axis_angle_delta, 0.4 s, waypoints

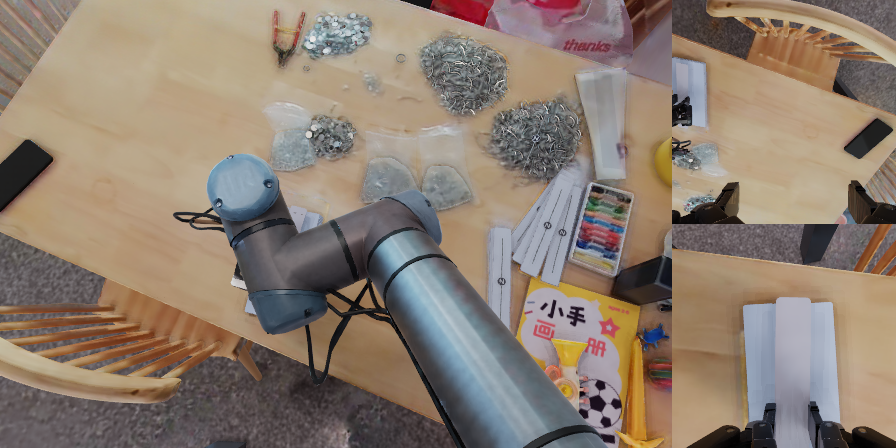R 456 64 57, -1 1 -100, 22 97 0, 29. L 372 361 416, 47 -2 -88, -1 100 -2, 87. Camera 276 -65 814, 30 5 -95, 5 -100 -3

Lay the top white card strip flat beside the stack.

right position: -0.9 -16.4 -2.1; rotation: -0.16 -0.02 0.99 1.0; gripper: 0.0
